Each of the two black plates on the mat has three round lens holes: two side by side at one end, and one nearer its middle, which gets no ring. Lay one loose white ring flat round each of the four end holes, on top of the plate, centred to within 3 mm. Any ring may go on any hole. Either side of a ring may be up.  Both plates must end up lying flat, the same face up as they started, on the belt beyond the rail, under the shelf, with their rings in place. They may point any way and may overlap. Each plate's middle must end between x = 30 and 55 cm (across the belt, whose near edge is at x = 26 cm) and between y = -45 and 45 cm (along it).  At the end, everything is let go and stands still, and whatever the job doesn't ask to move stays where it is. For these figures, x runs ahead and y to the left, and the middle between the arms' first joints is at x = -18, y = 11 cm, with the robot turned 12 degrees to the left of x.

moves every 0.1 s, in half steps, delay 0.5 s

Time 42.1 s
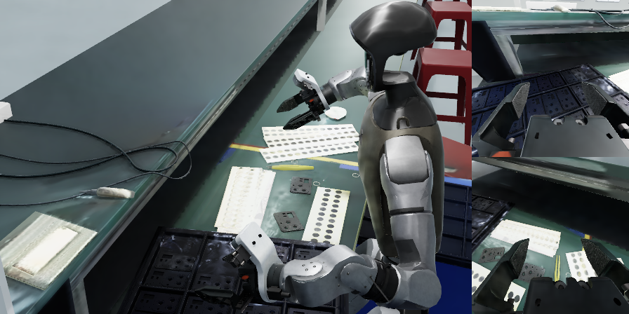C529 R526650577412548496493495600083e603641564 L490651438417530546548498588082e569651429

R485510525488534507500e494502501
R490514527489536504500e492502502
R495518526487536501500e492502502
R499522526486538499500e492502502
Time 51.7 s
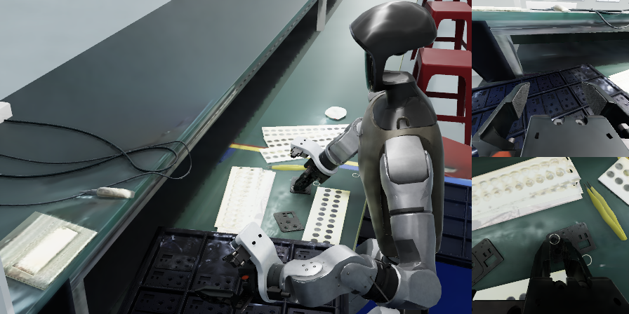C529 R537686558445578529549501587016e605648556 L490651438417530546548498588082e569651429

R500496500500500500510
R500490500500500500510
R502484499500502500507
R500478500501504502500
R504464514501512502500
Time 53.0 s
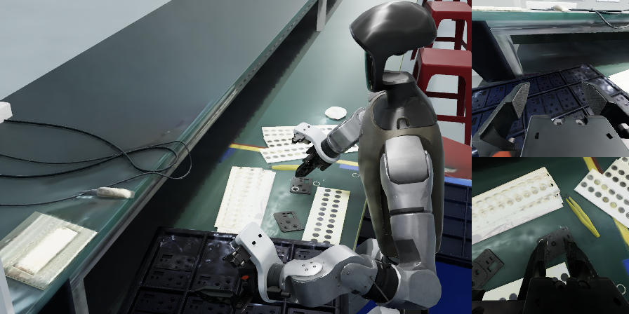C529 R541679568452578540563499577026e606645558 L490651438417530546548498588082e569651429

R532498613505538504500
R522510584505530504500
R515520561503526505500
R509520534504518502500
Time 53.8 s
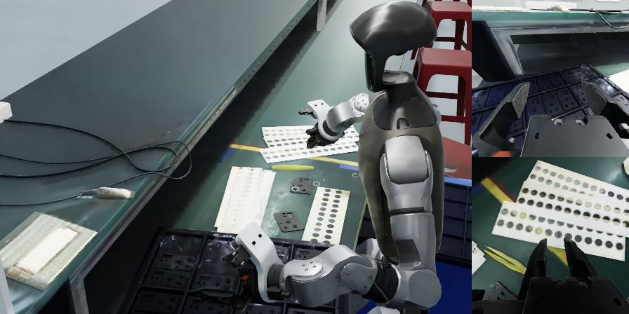C529 R552682603472576559591501541026e607641561 L490651438417530546548498588082e569651429

R498492508
R498492508
R498492508
R498492508
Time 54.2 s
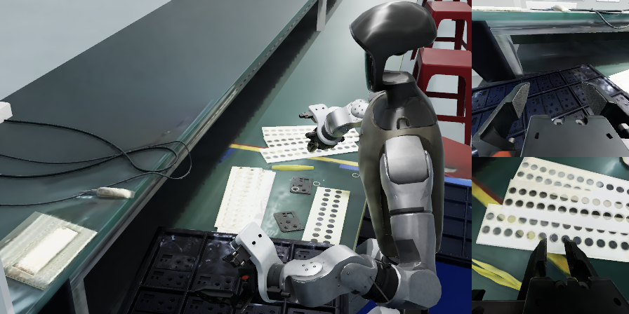C529 R553685605476576560593500537026e606643560 L490651438417530546548498588082e569651429

R499494505
R500496504
hold
hold
hold
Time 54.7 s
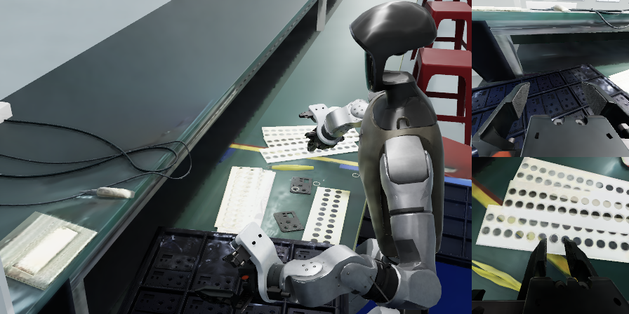C529 R553685605475575561593501537026e606643560 L490651438417530546548498588082e569651429

hold
R502506499
R503514498
R504518495
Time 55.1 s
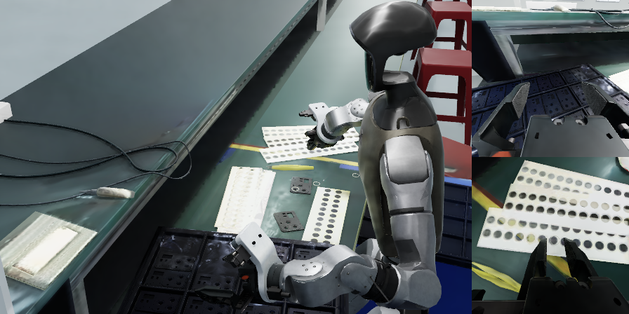C529 R553684606475575561593501536026e606643560 L490651438417530546548498588082e569651429

R503520493
R502514496
R501510497
R501506497
R500506496
R500506496
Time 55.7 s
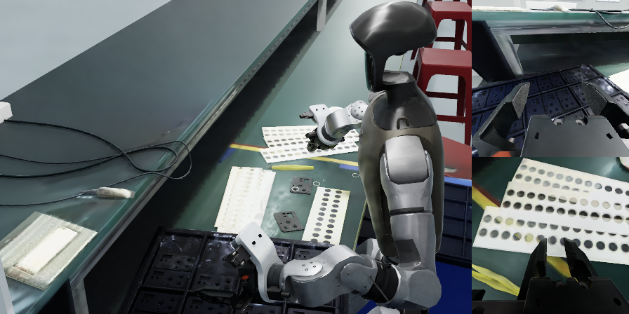C529 R553686606475575562593500536026e606643560 L490651438417530546548498588082e569651429

R501506495
R501504495
R500504496
R500504496
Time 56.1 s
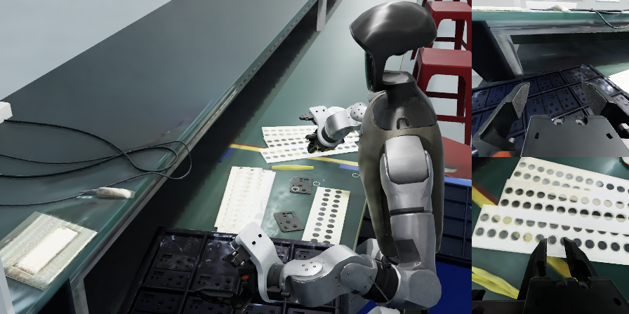C529 R553687606475575562593500536026e606644560 L490651438417530546548498588082e569651429

R500504496
R501504497
R500502496
R501502497
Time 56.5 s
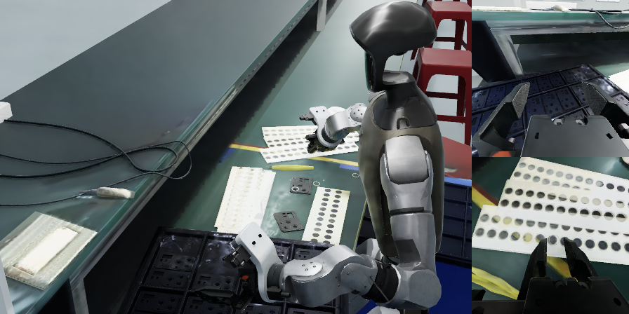C529 R553687606475574562593501536026e606644560 L490651438417530546548498588082e569651429

hold
hold
R500502500500500500488
R500502500500500500488
R502502499500500500492
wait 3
R500482504
R500466507
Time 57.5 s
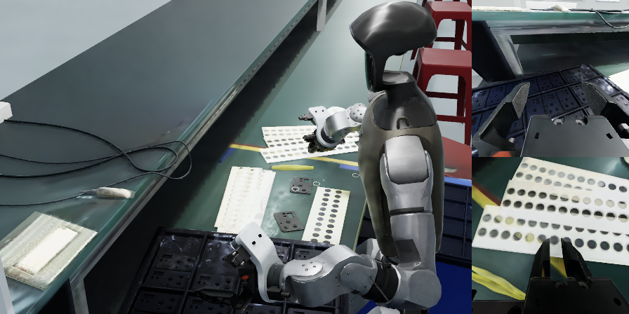C529 R552687606475574562593501537016e605644560 L490651438417530546548498588082e569651429

R499454505502494499500
R498450508505490504500
R491454482505478504500
R484456458503468505500
R472466421505452504500
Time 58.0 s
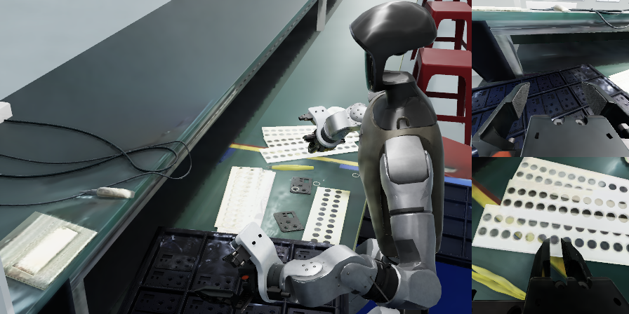C529 R553686605475576560592500538016e606643560 L490651438417530546548498588082e569651429

R466476397505440504500
R462484381505434504500
R465488379505432504500
R464490377503432505500
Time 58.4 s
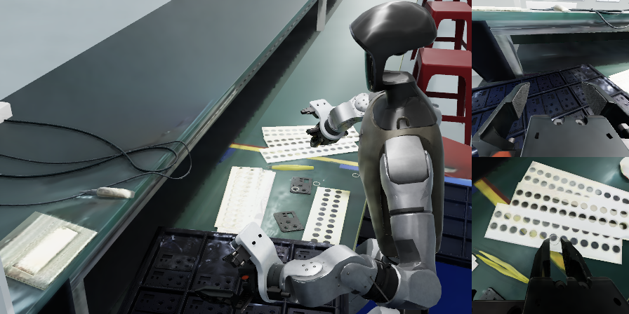C529 R553680601468576557587500549016e609639560 L490651438417530546548498588082e569651429

R468492375504432502500
R471500389504440502500
R475512403504446502500
R483522440502462503500
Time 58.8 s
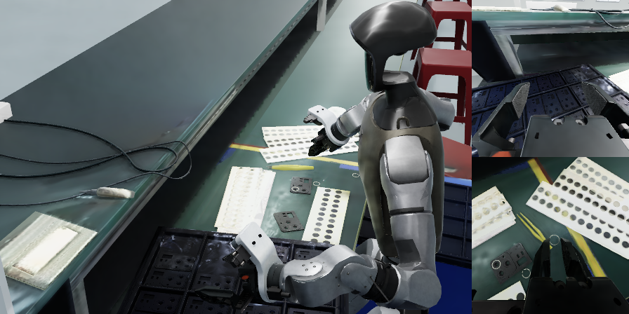C529 R547678581448575540563501578016e614635558 L490651438417530546548498588082e569651429

R490526467502472503500
R495520491501484502500
R496512500502490503500e495488515
R494502501502494503500e495488515
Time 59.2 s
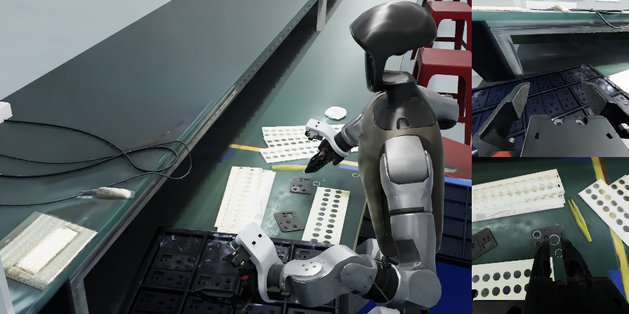C529 R543679561436575519530501595016e615635557 L490651438417530546548498588082e569651429

R496498500
R497496502
R495496503
R498496504
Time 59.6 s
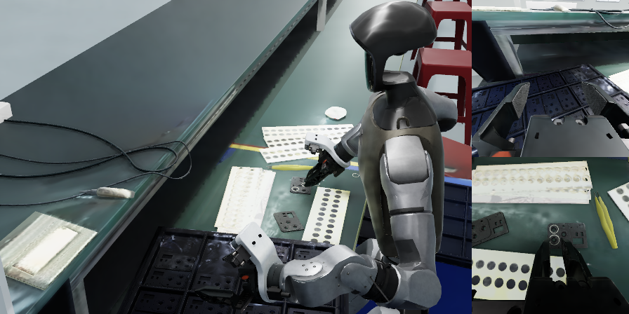C529 R542683557435575510517501599016e614635557 L490651438417530546548498588082e569651429

R497496502
R497496502
hold
hold
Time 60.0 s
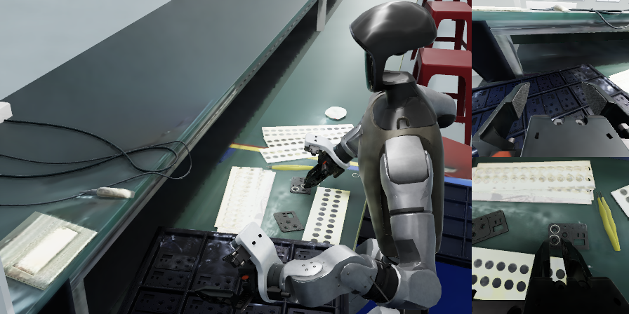C529 R542684556434575509516502599016e614634558 L490651438417530546548498588082e569651429

hold
hold
R500506500
R501512502
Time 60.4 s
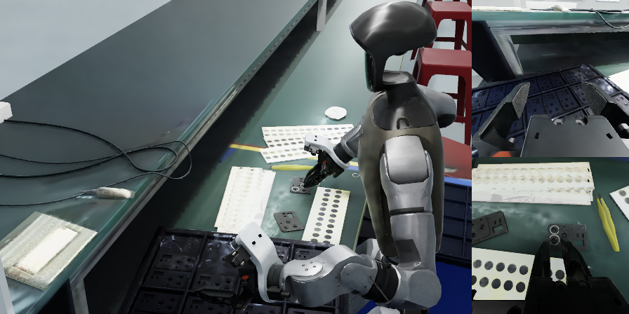C529 R542683557434574510516501599016e614634558 L490651438417530546548498588082e569651429

R501516502
R500516500
R500512500
R500510500
R500506500
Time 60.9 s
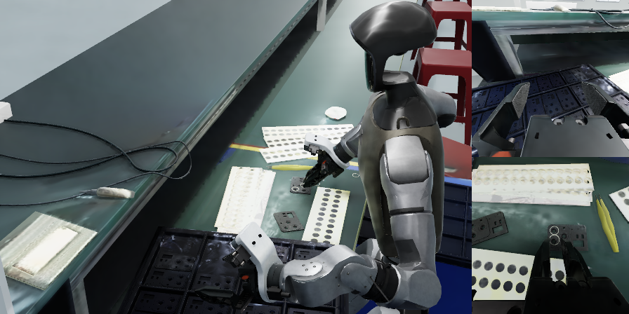C529 R542684557433574510516501599016e614634558 L490651438417530546548498588082e569651429

Re497496507
Re498494508
hold
hold
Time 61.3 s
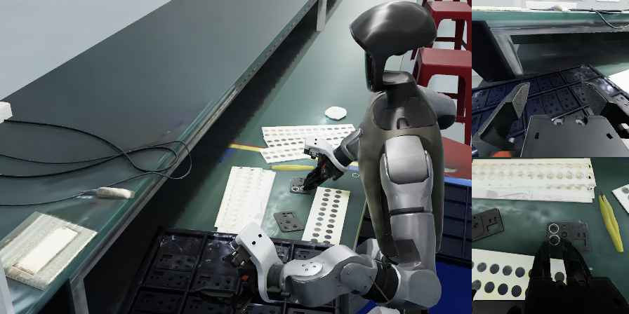C529 R542686557433574510516500599016e614635558 L490651438417530546548498588082e569651429

hold
hold
hold
hold
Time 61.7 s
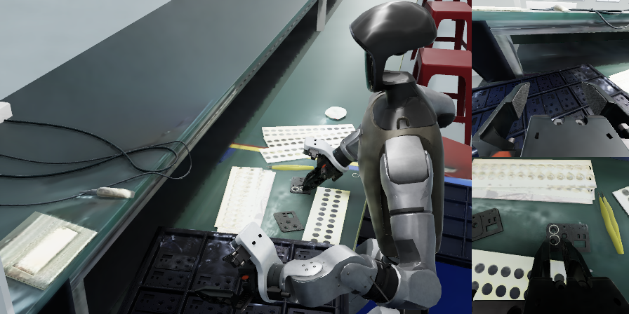C529 R541686557433573510515500599016e614635559 L490651438417530546548498588082e569651429

hold
R502500499
R501500497
hold
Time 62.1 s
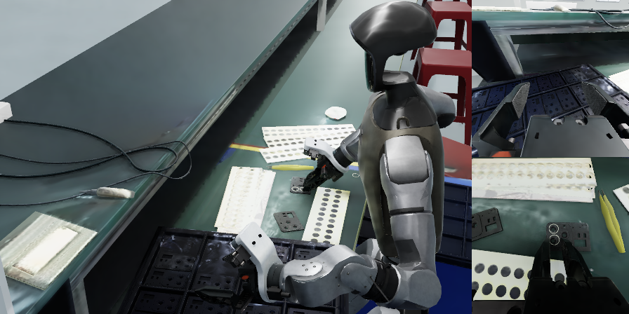C529 R542686557433574510516500599016e614634559 L490651438417530546548498588082e569651429

hold
hold
hold
hold
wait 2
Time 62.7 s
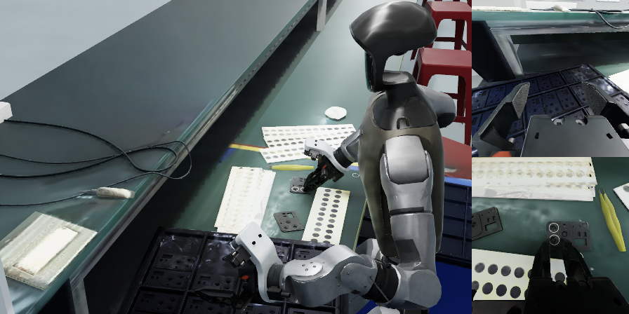C529 R542686557433574511516500599016e614634559 L490651438417530546548498588082e569651429

R499494498500500500540
R500490500500502500540
R499482503501502502540
R503478505502500503535
R510478520501500506522
R513478534501500509509
R510492536502500511500e512468500
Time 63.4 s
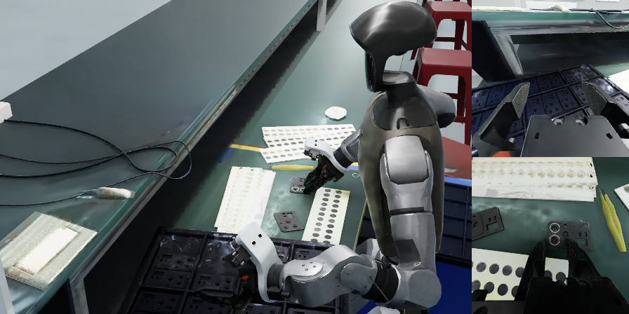C529 R542686556433574510516500599048e614634559 L490651438417530546548498588082e569651429

R506506534503500510500e505484501
R501512521504500507500
R504514511
R503508505
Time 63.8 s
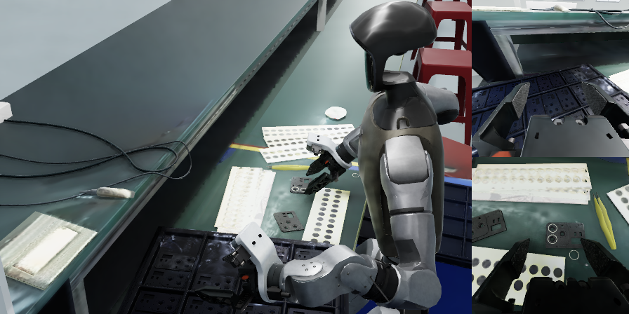C529 R544683558432572510516502599082e616631559 L490651438417530546548498588082e569651429

R502504503
hold
R500500504
R500500504
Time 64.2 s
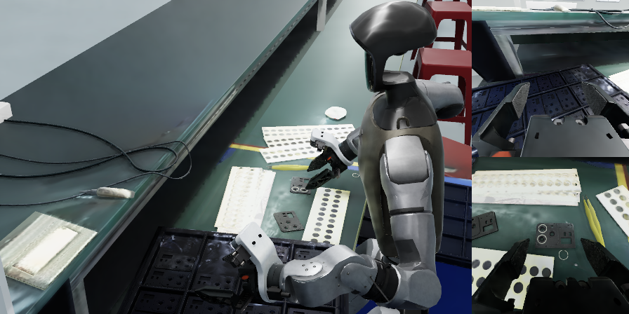C529 R544684562429569511516501599082e617628558 L490651438417530546548498588082e569651429

R500500504
R500500504
hold
hold
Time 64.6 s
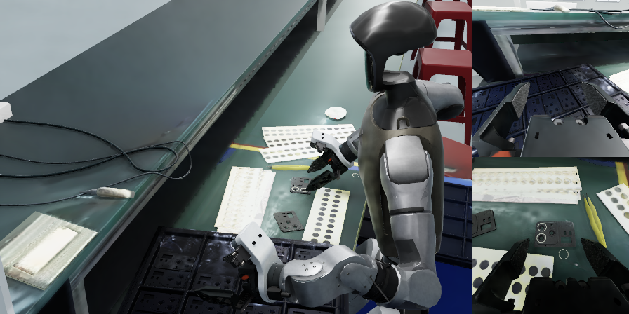C529 R544684562429569511516501599082e617629558 L490651438417530546548498588082e569651429

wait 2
R500508500
R500516500
R502520499
R503518498
R502514496
R501510497
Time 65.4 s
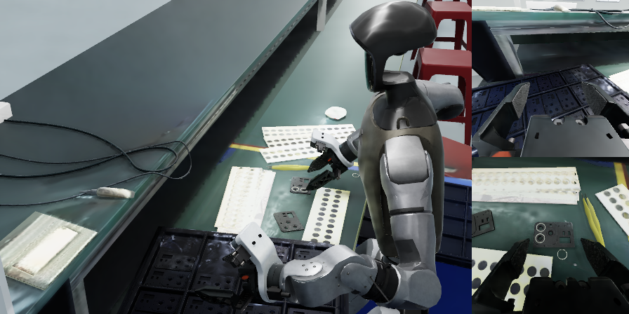C529 R544684563429569512517500599082e617629558 L490651438417530546548498588082e569651429

R501506497
hold
R501504497
R502504499
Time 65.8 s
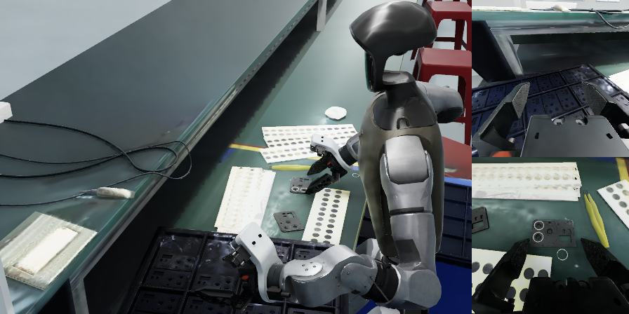C529 R544687563428569512517500599082e616631557 L490651438417530546548498588082e569651429

R503502498
R503502498
R503502498
R503502498
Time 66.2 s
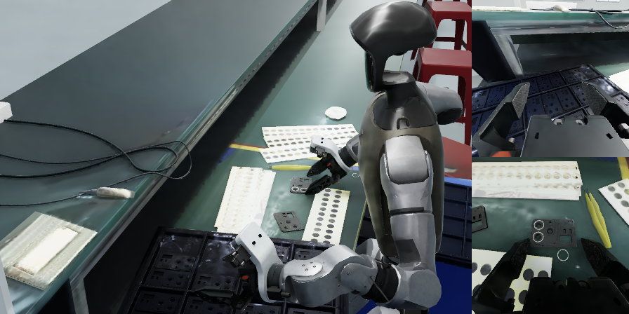C529 R544687563428568512517500599082e616631557 L490651438417530546548498588082e569651429

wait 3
R502502499499500498495
R503502501499500498495
R503502501500500500490
R501502502500500500490
R501502502500500500490
R500502500500500500490
R500502500500500500495
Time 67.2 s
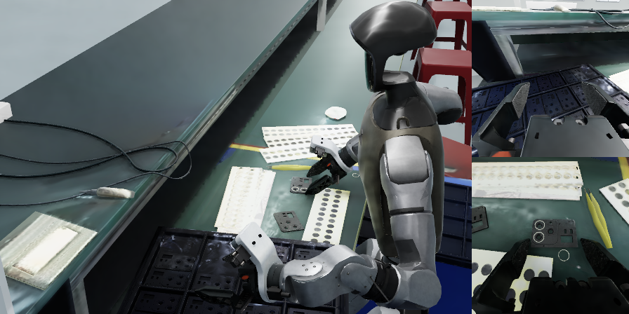C529 R544687563428569512517500599079e616631557 L490651438417530546548498588082e569651429

R500502500500500500495
R500502500500500500495
R500502500499500498505
hold
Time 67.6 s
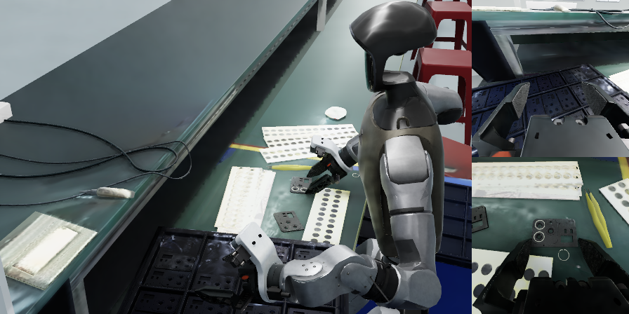C529 R544687563428568512517500599074e616631557 L490651438417530546548498588082e569651429

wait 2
R498490501
R498480501
R482464506
R458446511
R423454520501504506500
R405470524500504507500
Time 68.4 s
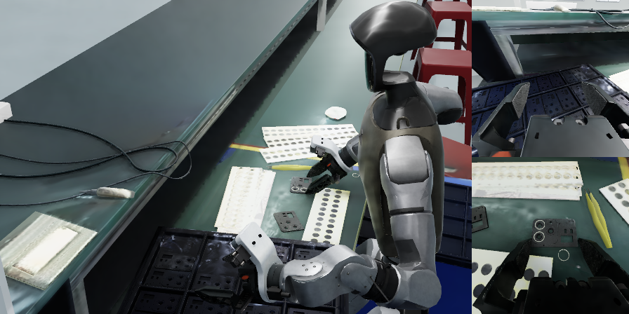C529 R544687563428569512516500599074e616631558 L490651438417530546548498588082e569651429

R398486528500506504500
R404494534501508502500
R407500532500508500500
R406500533500506500500
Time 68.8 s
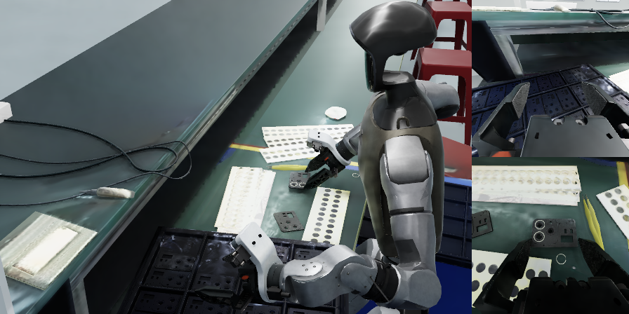C529 R540682564430571511516500599074e612631562 L490651438417530546548498588082e569651429

R404500534500506500500
R403498537500506500500
R403498537500508500500
R403496537501506502500
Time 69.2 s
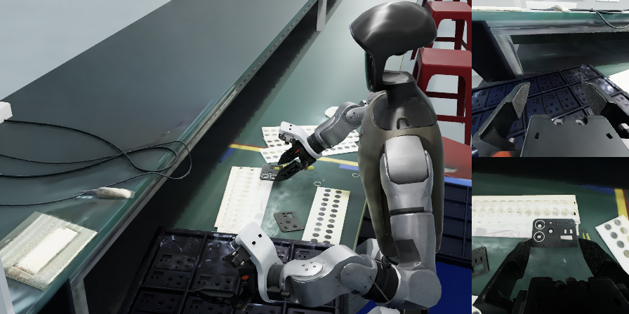C529 R521681568429569512517500599074e597638569 L490651438417530546548498588082e569651429

R407496535501506502500
R410494537503506501500
R415492534502506503500
R420486534503506505500
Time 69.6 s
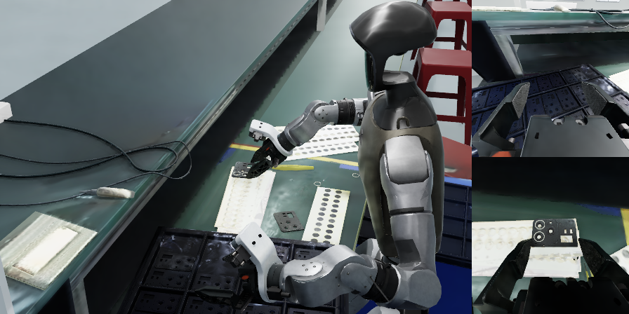C529 R505681572430570513519500598074e580641571 L490651438417530546548498588082e569651429

R427486530502506508500
R430484527502504508500
R439484522502504508500
R449484523504504507500
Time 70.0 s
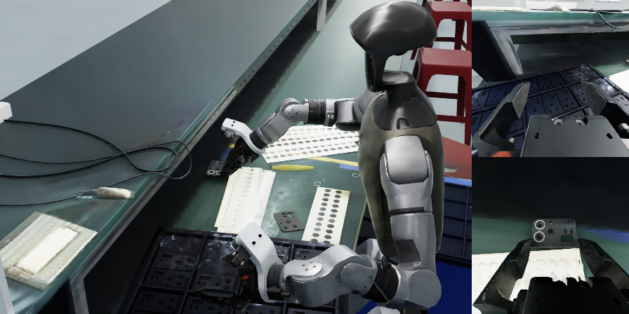C529 R490683576432572513520501598074e565641570 L490651438417530546548498588082e569651429

R461486516503502510500
R466484513503500510500
R469480507504500511500
R473478505503500510500
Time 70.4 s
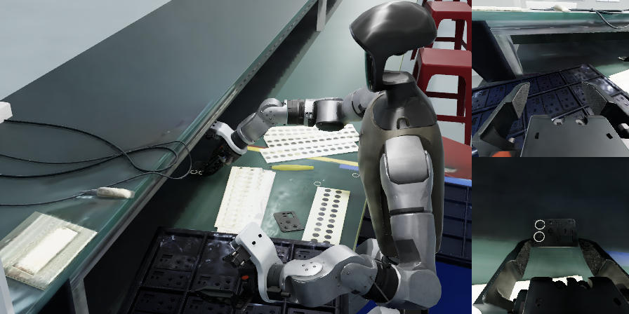C529 R480685579433573514522502597074e554640566 L490651438417530546548498588082e569651429

R476480503502500511500
R478484502502500511500
R479486501502500508500
R480488498501500506500
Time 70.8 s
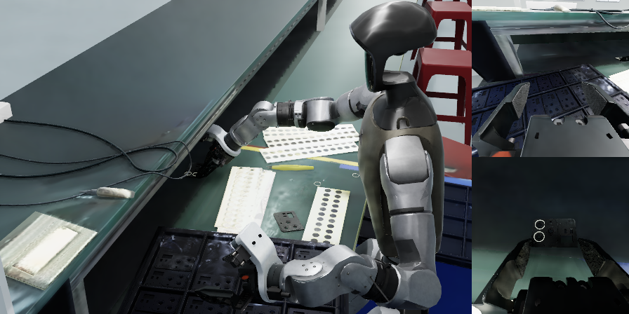C529 R478687581433573515523501597074e549638563 L490651438417530546548498588082e569651429

R485492498
R486494497
R488494495
R490496494
